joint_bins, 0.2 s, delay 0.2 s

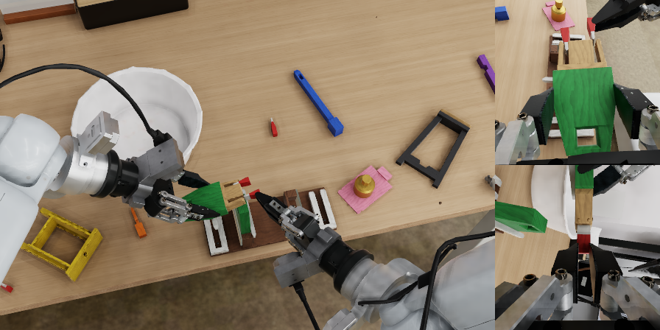R joints 61 69 -129 125 44 -24 58, 535 -30 163, 84 48 -24, 18 17 97, 11. L joints -41 -55 91 -64 -76 9 68, 557 44 150, -13 -76 -64, -98 2 18, 52. Camera 181 80 1010, 44 -11 -89, -24 -97 0

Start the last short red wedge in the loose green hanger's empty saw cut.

127 130 130 128 130 127 128 0 128 128 128 128 128 128 128 27
